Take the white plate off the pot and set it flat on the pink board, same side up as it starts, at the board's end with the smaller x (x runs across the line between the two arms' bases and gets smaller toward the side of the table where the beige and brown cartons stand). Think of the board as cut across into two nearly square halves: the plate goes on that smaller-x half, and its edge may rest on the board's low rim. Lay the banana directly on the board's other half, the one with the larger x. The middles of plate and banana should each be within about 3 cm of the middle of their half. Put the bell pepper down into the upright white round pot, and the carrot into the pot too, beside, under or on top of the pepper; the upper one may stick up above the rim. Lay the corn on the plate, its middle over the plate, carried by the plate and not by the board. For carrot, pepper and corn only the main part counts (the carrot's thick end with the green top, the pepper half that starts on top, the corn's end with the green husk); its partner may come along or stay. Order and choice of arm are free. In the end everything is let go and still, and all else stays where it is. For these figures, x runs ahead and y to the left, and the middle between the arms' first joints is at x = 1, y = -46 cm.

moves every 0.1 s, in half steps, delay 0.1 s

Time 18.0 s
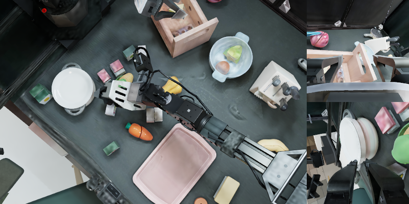C583 R461665276416549521548587489012 L520642325590541487489551585063

R478492508
R477488507
R478486508504496502500
R474484507504494502500
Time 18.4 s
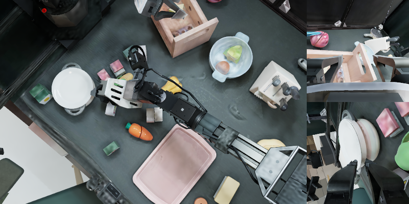C583 R458667277416550519549587489012 L520642325590541487489551585063

R478484505504496502500
R483488504
R488492505
R490492503
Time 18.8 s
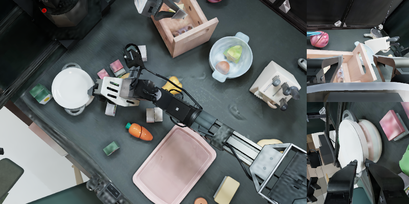C583 R456667278416551518550586490012 L520642325590541487489551585063

R490488503
R490482503
R491482502504498505488
R491480502504498505488
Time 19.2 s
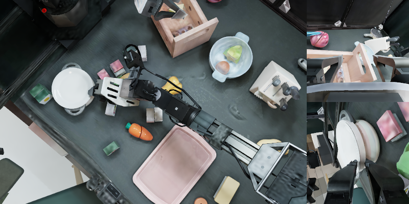C583 R456669278416551518550586490008 L520642325590541487489551585063

R490482501
R491482502
R493484501
R491482502
R493484501
R493484504
R493484504
R493484501
R493484504
R493484501
R493484501
R494484505
R494486502
R495484504
R493484501
R494486502
R493484501
R493472501503500503507
R494458500
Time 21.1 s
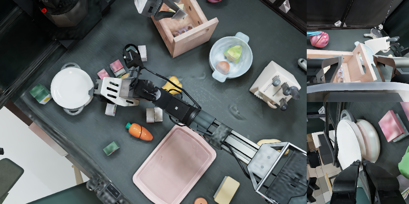C583 R456668278415550517549587490003 L520642325590541487489551585063

R494454500
R493442501505500506500
R496434498505498506500
R500424497505500506500
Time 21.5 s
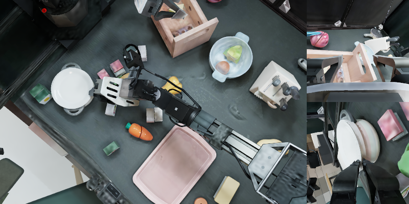C583 R456667278416551517550586489003 L520642325590541487489551585063

R500432497505500506500
R498442501505500506500
R497456500505500506500
R496458501505500506500
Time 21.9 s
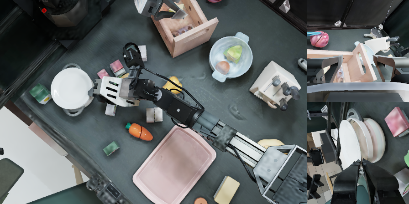C583 R457664277415551516550586490002 L520642325590541487489551585063

R496454501505500506500
R496456501505500506500
R494456502505500506500
R494454502505500506500
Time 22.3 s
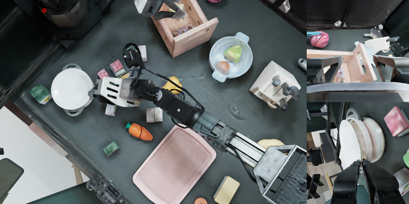C583 R457664277415551516550586490002 L520642325590541487489551585063

R494456502504500505500
R494454502504500505500
R497452505505502506500
R495452504505500506500
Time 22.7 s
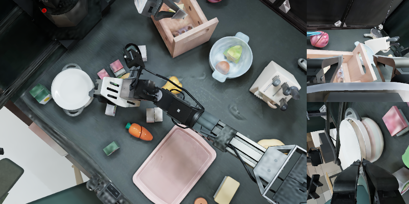C583 R457665277416551516550586490002 L520642325590541487489551585063

R493450504507500508500
R493452504505500506500
R494452505505502506500
R494454502505500506500
